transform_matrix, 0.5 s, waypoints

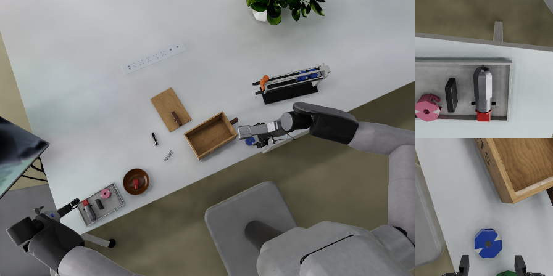R 416 -102 79, 13 27 -95, 95 -30 5, 48. L 463 637 109, 28 -6 -96, -11 99 -10, 35. Camera 283 172 1120, 20 -9 -98, -41 -91 0
right matrix: 0.277 0.952 0.134 0.416 0.912 -0.304 0.275 -0.102 0.302 0.046 -0.952 0.079; gripper: 0.048
left matrix: -0.953 -0.109 0.283 0.463 -0.132 0.989 -0.064 0.637 -0.273 -0.099 -0.957 0.109; gripper: 0.035

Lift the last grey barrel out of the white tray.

right matrix: 0.218 0.921 0.322 0.402 0.615 -0.385 0.688 -0.130 0.758 0.048 -0.651 0.122; gripper: 0.050
left matrix: -0.952 -0.109 0.285 0.463 -0.132 0.989 -0.065 0.637 -0.275 -0.099 -0.956 0.110; gripper: 0.034
